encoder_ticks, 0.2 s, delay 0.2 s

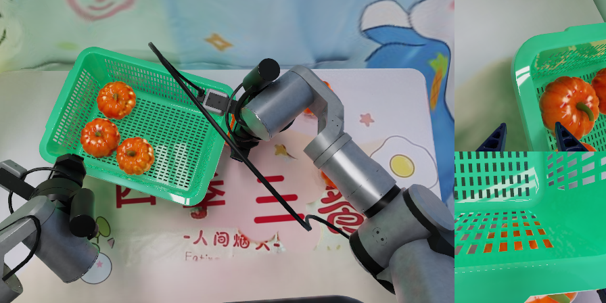R joints -57 -17 35 -62 -42 75 -119, 485 -43 56, 20 26 -94, 91 -40 9, 103. L joints -18 59 -34 -124 14 79 -27, 401 311 119, 58 24 -77, 75 -53 40, 40. Camera 167 10 1023, 26 -2 -97, -7 -100 0
1401,1852,2445,1343,1565,2900,688,103,1848,2722,1664,632,2213,2947,1735,40

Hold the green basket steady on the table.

1381,1890,2455,1436,1577,2852,664,103,1838,2708,1654,688,2207,2909,1748,40
